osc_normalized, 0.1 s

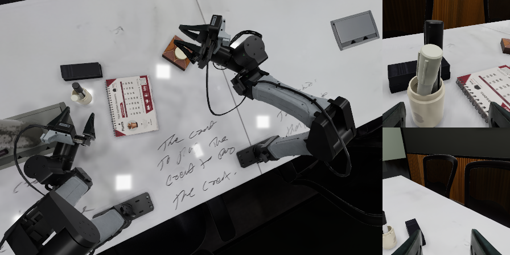R 439 -54 255, 63 77 4, 78 -63 -5, 43. L 360 289 90, 81 -57 -13, -57 -82 5, 71. Camera 210 136 775, -2 -23 -97, -35 -91 22

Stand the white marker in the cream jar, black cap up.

[0.000, 0.000, 0.000, 0.000, 0.000, 0.000, 0.11, -0.058, -0.060, 0.054, 0.002, -0.001, -0.030, -0.47]
